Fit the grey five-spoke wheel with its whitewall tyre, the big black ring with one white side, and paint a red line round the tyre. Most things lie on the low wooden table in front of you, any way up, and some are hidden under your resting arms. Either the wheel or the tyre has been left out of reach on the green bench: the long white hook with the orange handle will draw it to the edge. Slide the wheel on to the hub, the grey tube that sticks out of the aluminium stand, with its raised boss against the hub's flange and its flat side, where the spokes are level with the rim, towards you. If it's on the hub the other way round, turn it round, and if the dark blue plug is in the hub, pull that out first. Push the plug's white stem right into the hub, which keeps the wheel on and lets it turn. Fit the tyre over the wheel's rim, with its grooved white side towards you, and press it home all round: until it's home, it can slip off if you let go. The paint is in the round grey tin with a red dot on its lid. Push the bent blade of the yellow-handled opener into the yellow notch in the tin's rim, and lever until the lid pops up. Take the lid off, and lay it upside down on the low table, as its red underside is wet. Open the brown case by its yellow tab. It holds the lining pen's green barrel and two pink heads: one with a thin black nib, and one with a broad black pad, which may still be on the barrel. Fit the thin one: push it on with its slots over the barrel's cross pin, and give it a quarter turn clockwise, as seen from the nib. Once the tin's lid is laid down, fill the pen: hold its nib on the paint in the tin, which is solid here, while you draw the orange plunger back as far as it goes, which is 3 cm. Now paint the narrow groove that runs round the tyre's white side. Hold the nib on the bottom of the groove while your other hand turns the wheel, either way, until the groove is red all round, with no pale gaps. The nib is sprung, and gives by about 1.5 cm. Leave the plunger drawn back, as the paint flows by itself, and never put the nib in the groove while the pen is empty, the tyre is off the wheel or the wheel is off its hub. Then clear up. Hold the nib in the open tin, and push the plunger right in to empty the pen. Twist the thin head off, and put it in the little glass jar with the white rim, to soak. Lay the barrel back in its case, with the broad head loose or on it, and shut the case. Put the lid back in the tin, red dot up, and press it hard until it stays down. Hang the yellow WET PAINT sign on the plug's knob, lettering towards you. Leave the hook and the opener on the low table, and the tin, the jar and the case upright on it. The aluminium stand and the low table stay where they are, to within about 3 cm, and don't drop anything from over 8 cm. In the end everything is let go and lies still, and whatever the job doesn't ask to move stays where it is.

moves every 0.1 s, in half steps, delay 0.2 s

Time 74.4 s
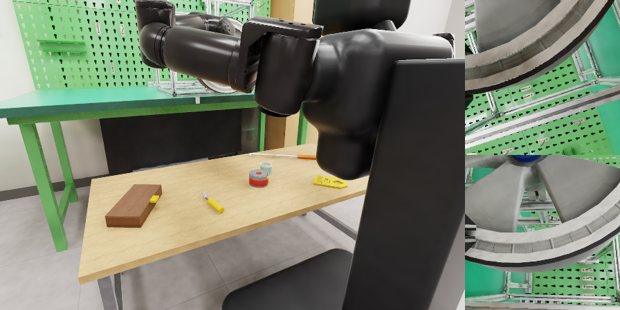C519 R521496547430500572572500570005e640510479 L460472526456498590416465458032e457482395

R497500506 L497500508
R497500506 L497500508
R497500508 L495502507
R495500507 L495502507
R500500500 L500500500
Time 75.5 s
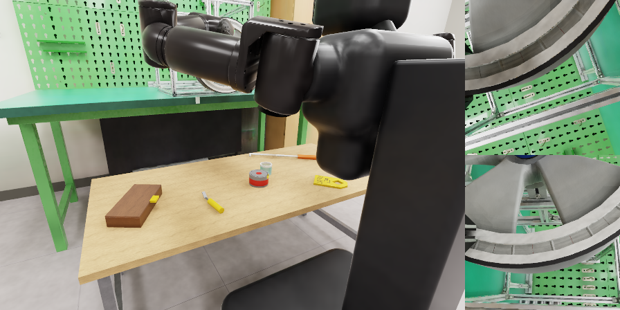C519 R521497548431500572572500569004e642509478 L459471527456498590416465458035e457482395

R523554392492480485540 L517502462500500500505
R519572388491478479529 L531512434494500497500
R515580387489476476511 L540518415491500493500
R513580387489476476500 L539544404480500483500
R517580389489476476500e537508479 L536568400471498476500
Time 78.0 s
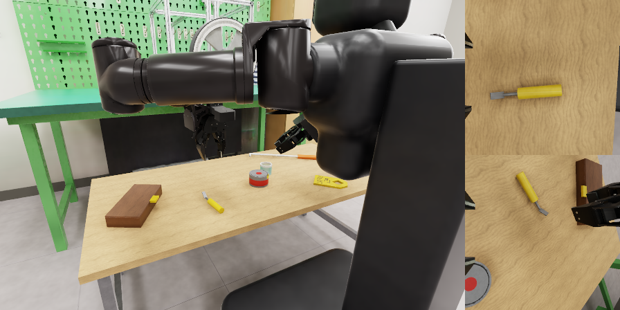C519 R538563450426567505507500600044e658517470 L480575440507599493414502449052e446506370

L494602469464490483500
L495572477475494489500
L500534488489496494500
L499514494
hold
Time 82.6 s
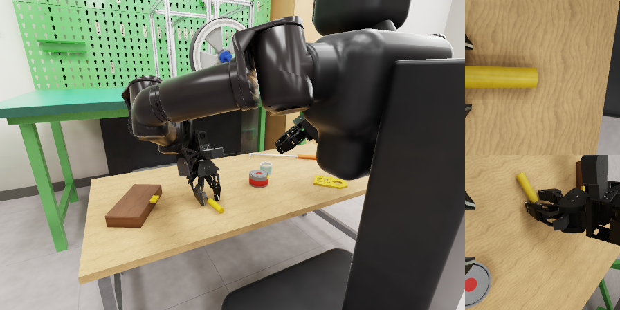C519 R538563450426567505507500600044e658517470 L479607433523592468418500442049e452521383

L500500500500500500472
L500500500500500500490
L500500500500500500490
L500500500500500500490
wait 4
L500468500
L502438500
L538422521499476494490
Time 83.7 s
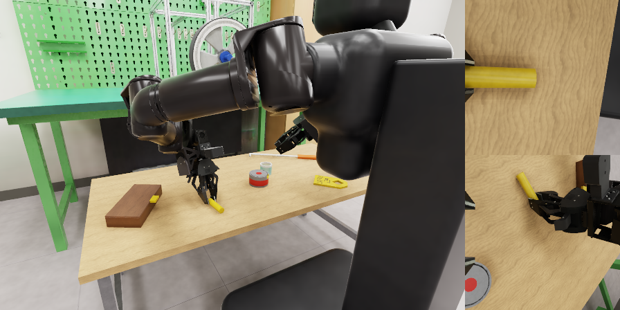C519 R538563450426567505507500600044e658517470 L479605432523592467419499442020e451520381

L572424538496452487490
L599434548492438483490
L610442553491430481490
L618446554491430481490
L616446552491430481490
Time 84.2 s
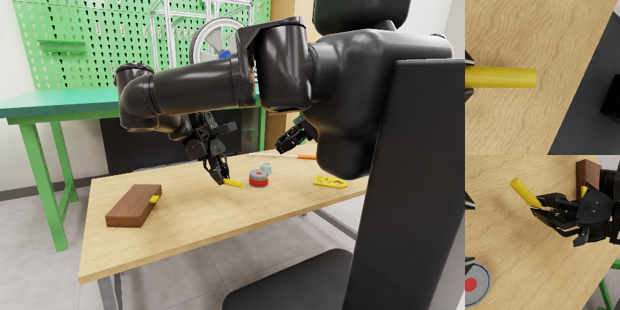C519 R538563450426567505507500600044e658517470 L497588442546586477453502412020e449515377

L590458538494448485490
L559470524497468490490e502510500
L528484514499484496490e502512500
L514494504
L504498501
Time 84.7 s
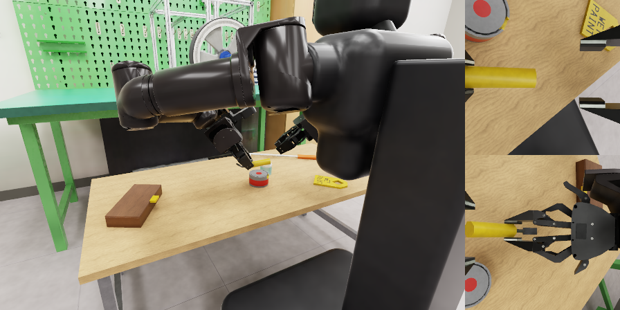C519 R538563450426567505507500600044e657517470 L516579450561579495493499400020e448514376

hold
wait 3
R486512502
R471524502
R453542502498500502500
R443554502
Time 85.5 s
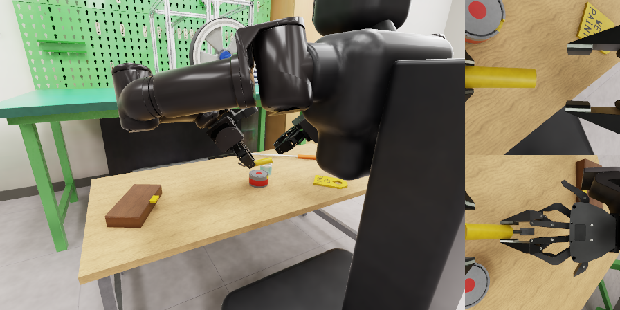C519 R535564450426567505506499600044e654520471 L517579450561579495493499400020e448515376

R452552500
R460542499
R467530502
R473526502
R486516502498500502465
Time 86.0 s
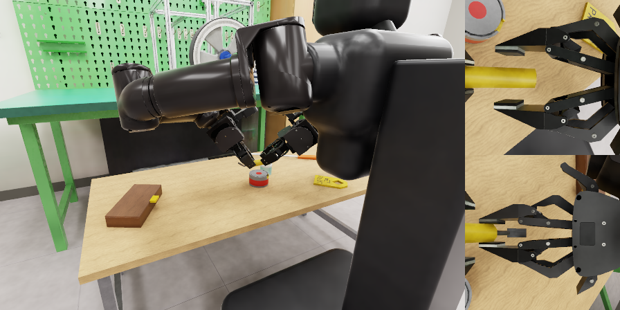C519 R524575450425566505506500600044e645527472 L517579450561579495493499400020e448515376

R496508501498500502465
R500502502500500500475
R500502500500500498487
R500502502500500498487
R500502502500500500487
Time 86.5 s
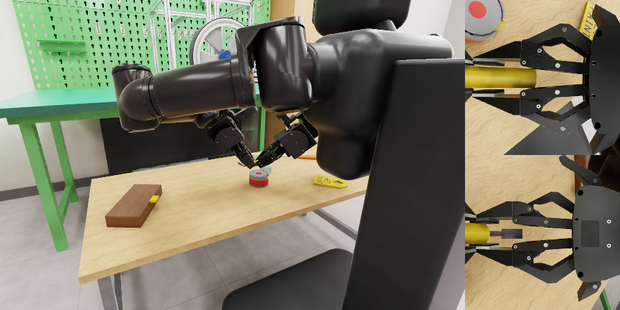C519 R522576450424565504506501600023e642529472 L517579450561579495493499400020e448515376

hold
hold
hold
hold
R504500501500500500514
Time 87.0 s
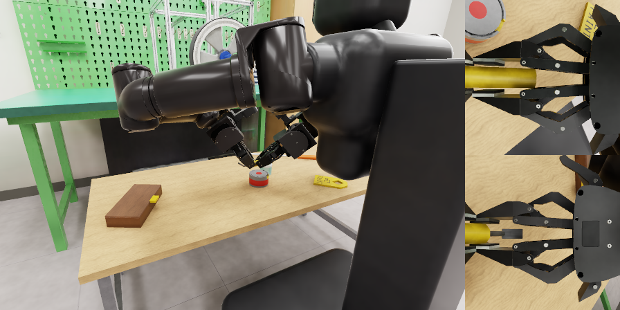C519 R521577450424565504506501600023e642529472 L517579450561579495493499400020e448515376

R508500499
R506500499500500498484
R502498498500500500476
R500498500500500500482
R500498500500500500488
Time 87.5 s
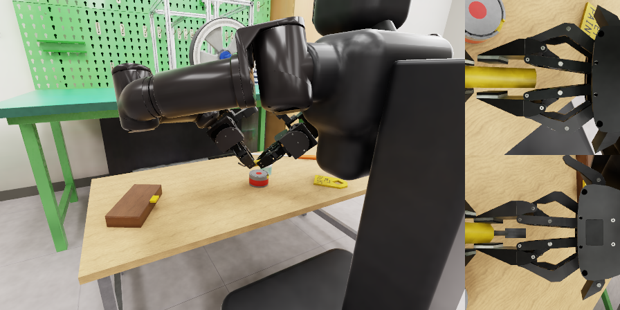C519 R522577450425566504506501600022e643529472 L517579451561579495493499400020e448515376

R500498500500500500488
R500498500500500500488
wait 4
R504498501500500498514
R508494499499500494500
R512494500499500494500
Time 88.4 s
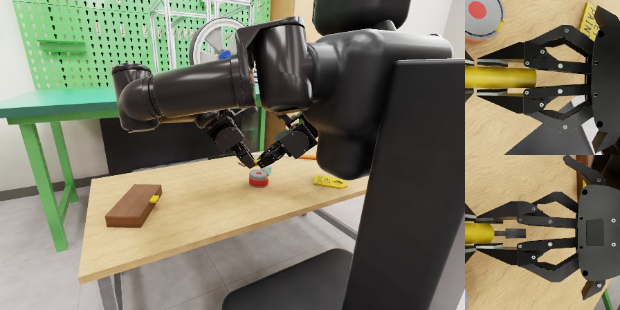C519 R523577450425566504506502600023e643528472 L517579450561579495493499400020e448515376

R510492503501500494494
R508498503501500496475
R501498504500500500477
R500500500500500500487
R500500502500502500490
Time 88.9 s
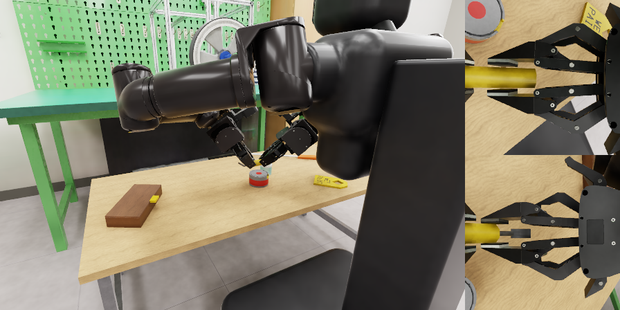C519 R525575450428569503506502600020e643527473 L517579450561579495493499400020e448515376

R500502500500500500490
R500502502500500500490
hold
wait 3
L500500500500500500522
L500500500500500500522
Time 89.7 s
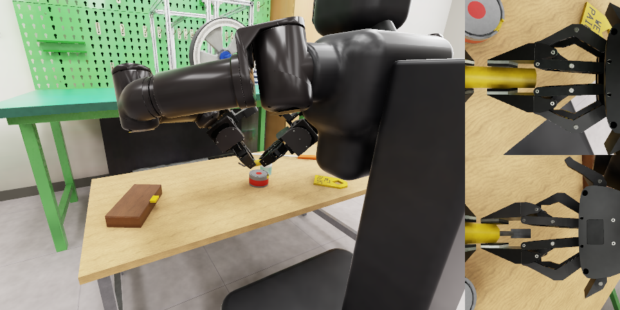C519 R525575450428569503506502600020e643527473 L517579450561579495493499400020e448515376

L502500500500500500517
L502500500500500500505
hold
hold
hold
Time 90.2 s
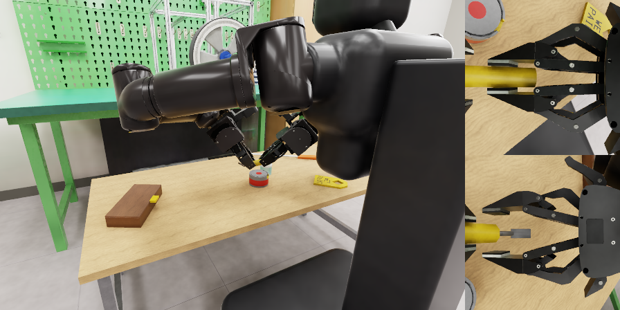C519 R525575450428569503506502600020e643526473 L517579451561579495493499400040e448514376

R520504503499508492490 L490488501
R542510506496516485490 L482476502
R560512506495520479490 L468464510503494496500
R572514508495524475490 L461462517503490494500
R576516508494524473490 L475508537504470482540
R576516508494524473490 L497552554506452473540
R573516510494526473490 L506586549502446470540
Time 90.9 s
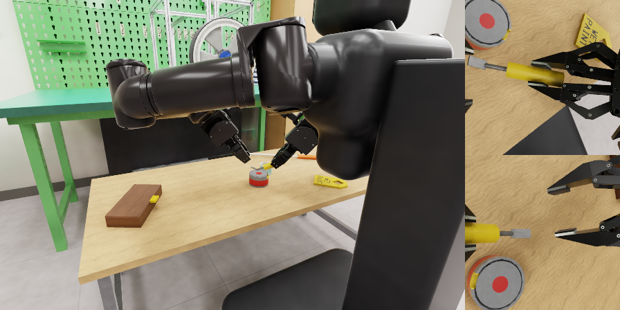C519 R540579452444582512527504596020e647525472 L512573456566575504503503400051e448515373

R574516506492526473490 L510588548502446468536
R564514507493522477490 L508568533501460476524
R554512505496518481490 L506550517498476484513
R530506502497508490490 L505520511499488492500
R510502497 L500508502
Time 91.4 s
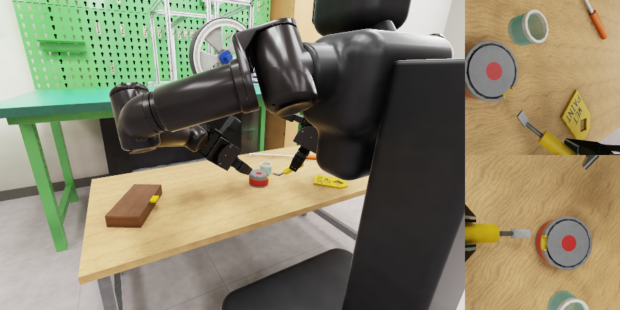C519 R557583455467593517548500588020e651522471 L514590467574558534542500409105e450525370

hold
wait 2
R493504505 L513508508
R487508510 L526518514
R480510513500498502490 L549538523500498500500
R478512515502496502490 L563554529500496500500
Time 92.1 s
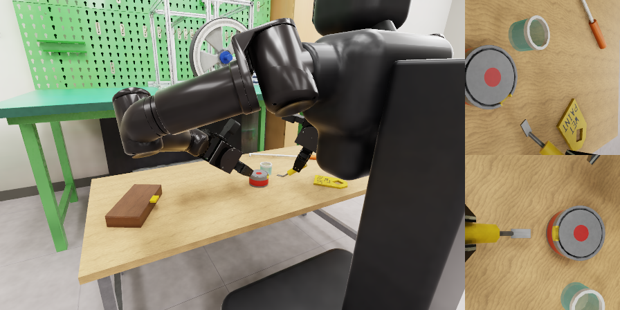C519 R557584456469594516548501588020e651522472 L516592469574557536544500410105e451528372

R480512515 L558550520
R480510513500498500490 L541536514
R489506509 L524526513
R495502505 L523522511
L512516504498498500462
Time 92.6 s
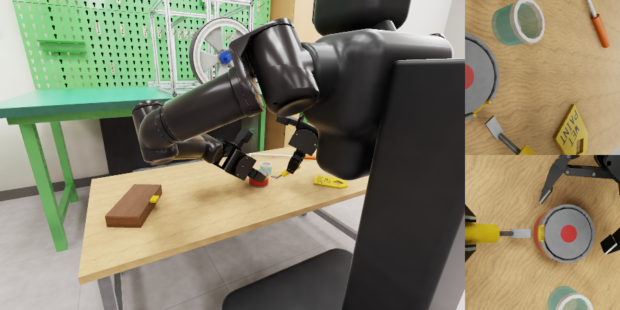C519 R553587459467593516546501589020e648523473 L528601474573557537545500411105e456534379

L504508501498498500462
L500504498500500500470
L500502500500500500489
L498502500500500500488
L498502500500500500488
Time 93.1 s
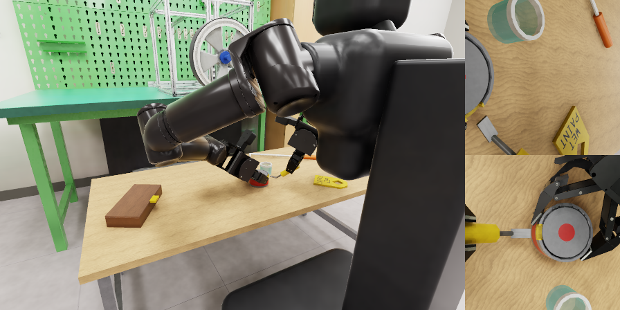C519 R553587459467593516546501589020e647524473 L530603475573557538546500411080e458535381

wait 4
R494500501
R487502504
R487504504
R487506504502502500490
R492508503
R496508501
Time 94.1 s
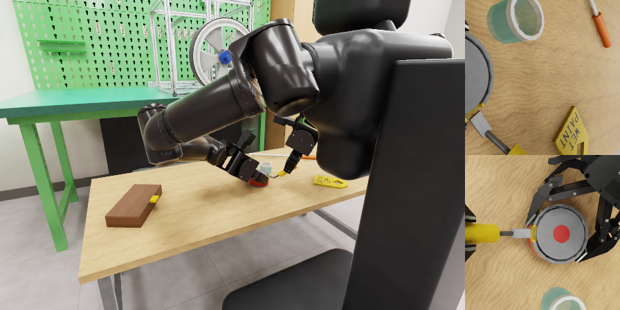C519 R550587460467593517546500589020e645524473 L530603475573557538546500411080e458535381

R496506503
R493504505
R491502505
R491500505
R498504502503500506490
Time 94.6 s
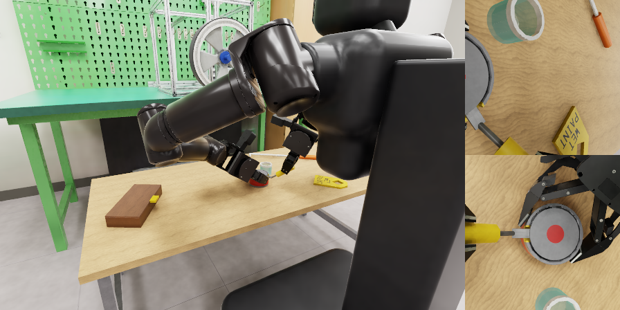C519 R548588461467593517546500589020e644525473 L530603475573557538546500411080e458535381

R504508499506500513490
R509512495508502519490
R509514493509502521490
R509516493511500522490
R509516491509500519490
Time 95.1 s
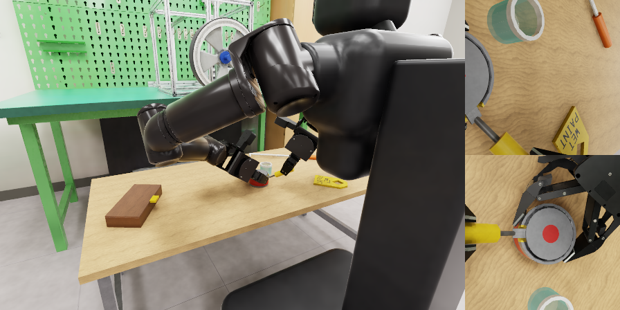C519 R548590461456587523546500589020e650527470 L530603475573557538546500411080e458535381

R509516491509502519490
R509518493509502521490
R509518491508500519490
R509516491506500517490
R507510491503500508490
